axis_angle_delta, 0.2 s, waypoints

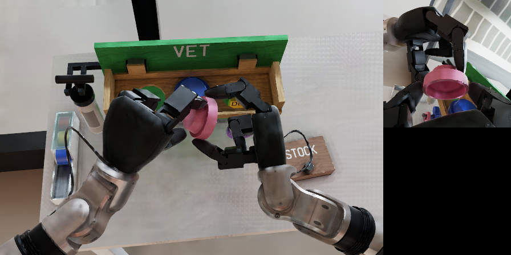R 310 11 266, 35 93 0, 83 -32 45, 59, tips -15 47 130, -17 116 128, -47 42 59. L 308 34 274, 48 -70 -52, 29 -43 85, 54, tips 11 51 126, 11 114 134, 45 42 55. Camera 51 56 776, 43 -4 -90, -10 -100 0

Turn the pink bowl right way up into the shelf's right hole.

right position: -0.3 -0.3 -0.2; rotation: -0.56 -0.53 0.64 2.4; gripper: 3.8; index: 0.0 0.0 0.0; middle: 0.0 0.0 0.0
left position: 0.2 1.1 0.5; rotation: -0.23 -0.04 0.97 0.5; gripper: 6.2; thumb: 0.0 0.0 0.0; index: 0.0 0.0 0.0
